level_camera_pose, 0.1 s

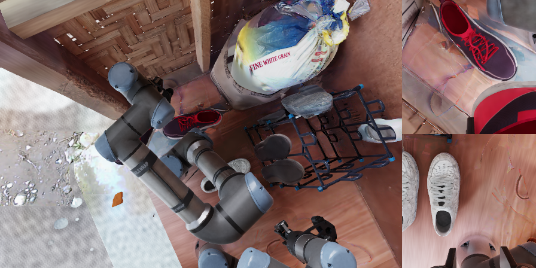R 269 954 -268, -14 99 -9, 55 0 -83, 44. L -158 1016 203, 14 99 0, -47 7 -88, 12. Camera 1368, 0 100 7, 100 0 0
R567739183486599491555500417044 L460754301514599500453507412012

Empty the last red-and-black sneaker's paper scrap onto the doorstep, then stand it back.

R567739183486599491555500417045 L441745287516599501485504401000
